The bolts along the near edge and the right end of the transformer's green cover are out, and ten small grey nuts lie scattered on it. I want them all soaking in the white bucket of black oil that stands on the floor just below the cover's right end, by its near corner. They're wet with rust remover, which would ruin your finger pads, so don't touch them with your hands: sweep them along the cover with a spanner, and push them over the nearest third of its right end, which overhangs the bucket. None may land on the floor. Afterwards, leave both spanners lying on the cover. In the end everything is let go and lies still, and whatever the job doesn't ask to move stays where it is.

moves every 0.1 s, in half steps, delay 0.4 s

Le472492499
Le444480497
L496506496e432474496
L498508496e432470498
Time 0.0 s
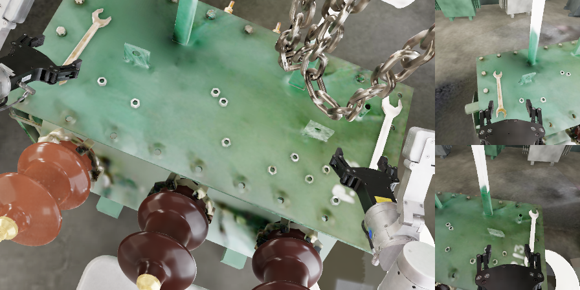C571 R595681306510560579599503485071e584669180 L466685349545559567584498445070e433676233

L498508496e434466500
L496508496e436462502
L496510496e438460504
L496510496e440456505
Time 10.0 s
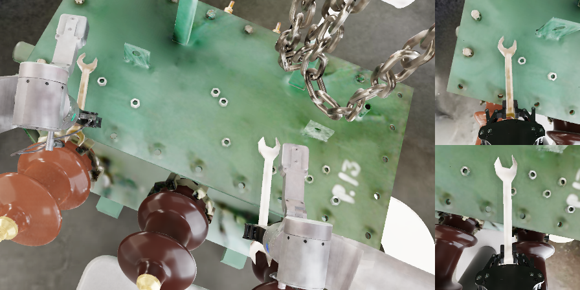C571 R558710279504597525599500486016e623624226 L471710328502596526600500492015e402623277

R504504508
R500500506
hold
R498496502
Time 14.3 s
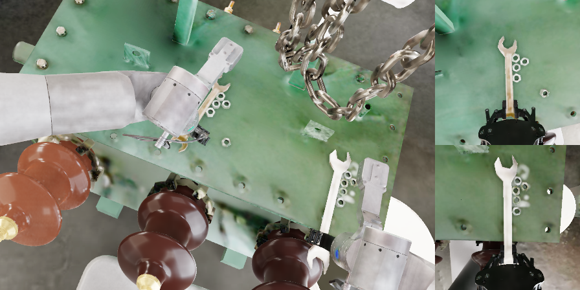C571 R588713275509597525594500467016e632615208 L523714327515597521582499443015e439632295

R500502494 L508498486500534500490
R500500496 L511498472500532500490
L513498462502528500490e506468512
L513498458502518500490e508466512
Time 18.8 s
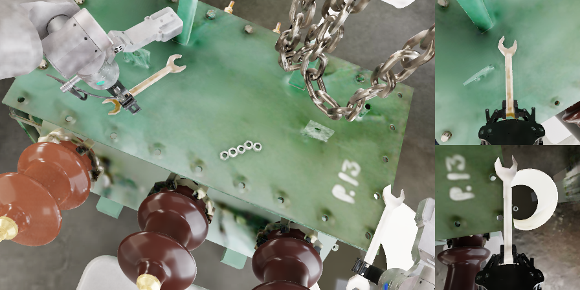C571 R607713261512597522587500451016e634609188 L493709341521597516563499422015e420610293

R500496504 L498516498
L496518496
L498514498
L498512498
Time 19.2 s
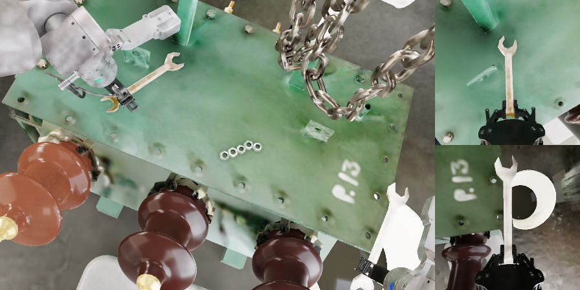C571 R607710261512597522587500451016e634607186 L492710342521596517563500422015e421610293

L498512498
L498510496
L498506496
L498504498
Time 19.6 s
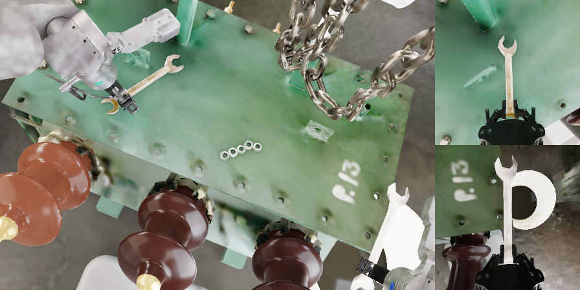C571 R607710261512597522587500451016e634607186 L492712342521596517563500422015e421611293

L498504498
L498504498
L498504498
L498504498
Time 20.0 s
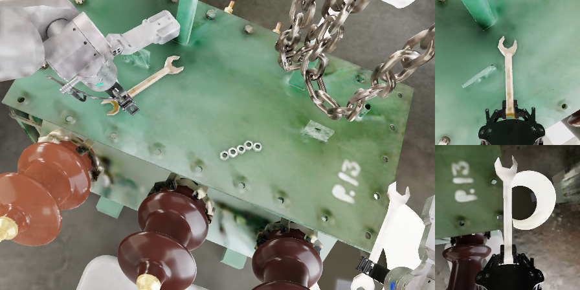C571 R607709261512597522587500451016e634607186 L492713342521596516563500422015e421611293

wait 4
R488500508500504500490 L500500500500500500540
R474500519 L500500500500500500540
R453500535500502500490 L500500500500500500540
R443500543500502500490 L500500500500500500528
R451500537 L500500500500500500515
R453500535502500502490 L500500500500500500506
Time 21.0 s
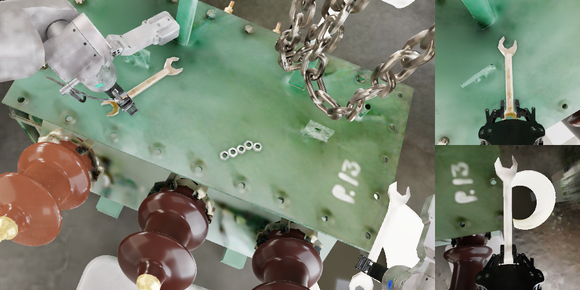C571 R607709262513597522586500450016e634608187 L492714342520597516563500422022e421611293

R447500539502504500490
R443500539
R437502534 L500490500
R435502530 L500480500
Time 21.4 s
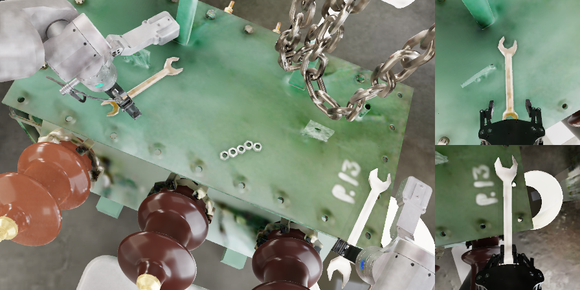C571 R597709269514597522585500448016e633613200 L492714342520597516563500422069e421611293

R437502526498500502490 L500474502
R434502518e475534549 L494462502502498498500
R428502514e471536549 L488448500504498496500
R428504508 L486448500504500494500
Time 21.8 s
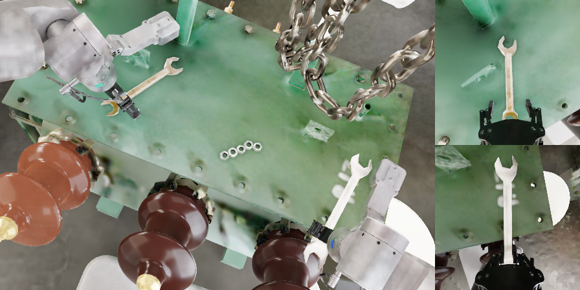C571 R585709277514596522584500446016e630617211 L492713342520597516563500422069e421611293

R430504510500494502490 L474450499508500490500
R428502512500492500490 L462450497512500488500
R432502510500492500490 L462454497510500488500
R432502514500488500490 L456460495512500484500
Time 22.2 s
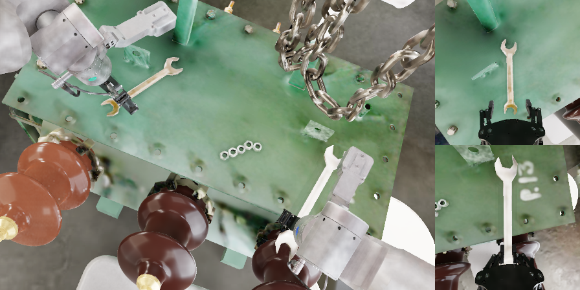C571 R574709280514597522584500445016e626623221 L490706342521596517563500423069e418608291

R432502520500486500490 L446464495514498482500
R439498526502488500490 L446472491512498486500
R441500527500486500490 L474484495506498492500
R439500534500484500490 L494494496
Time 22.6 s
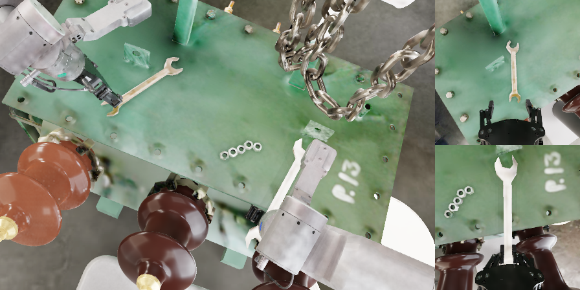C571 R560709282513597522586500449016e619627231 L484697341529593523563500422069e407606284

R445500531500486500490
R443500533500488500490
R439500536500488500490
R455498525502492500490
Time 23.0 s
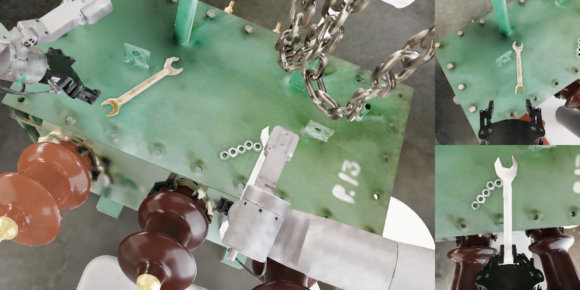C571 R546709287511597523591500458016e610627242 L475692341537588531563500423069e396606272

R466498519
R468500519500498500490
R474506515
R484512508
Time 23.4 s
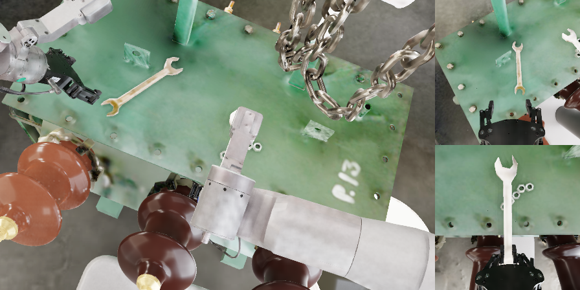C571 R535709294509597524594500466016e601629249 L476691340537587531564500423069e395606272

R494520502
R496526498
R504518496
R510510492
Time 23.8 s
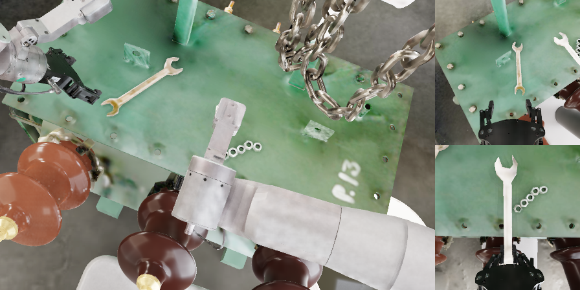C571 R529710297508597525594500467016e596629252 L476691340538587531564500423069e395606272

R528506487
R540506481
R553504477
R559502475
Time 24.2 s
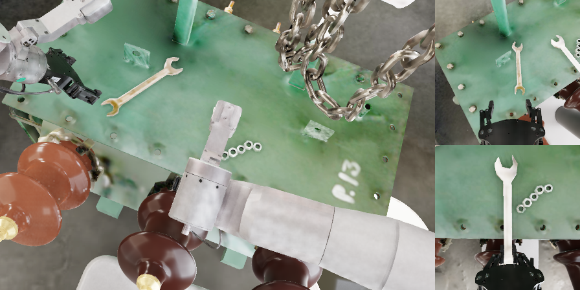C571 R529713297508597525594500467016e596630252 L476691340538587531564500423069e395606272

R563502474
R563502476
R563502476
R563502478
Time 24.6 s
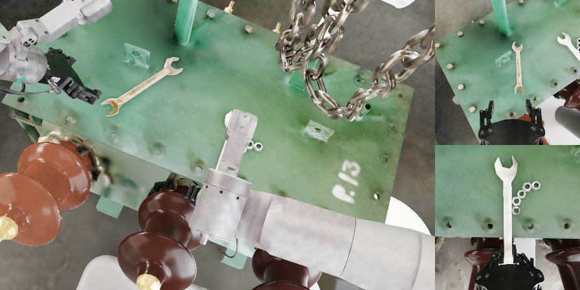C571 R537713293508597525595501467016e602629248 L476691340538587531564500423069e395606272

R563500478
R565500478
R565500478
R565502478
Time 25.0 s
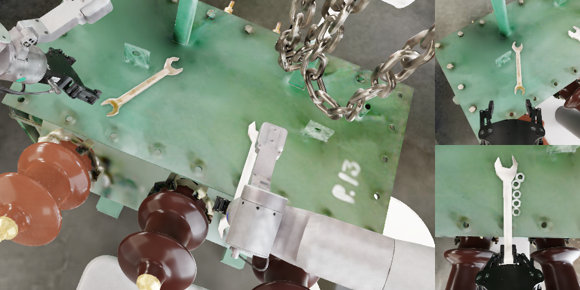C571 R548713288508597525595501468016e612627240 L476691340538587531564500423069e395606272

R565502478
R565500478
R565500478
R565500478
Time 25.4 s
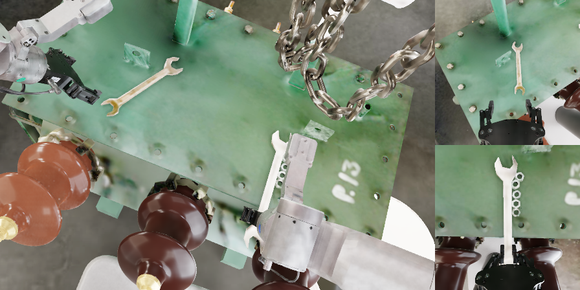C571 R560713284508597525595501468016e620623231 L476691340538587531564500423069e395606272

R561502476
R553500479
R542500483500504500490
R524500491
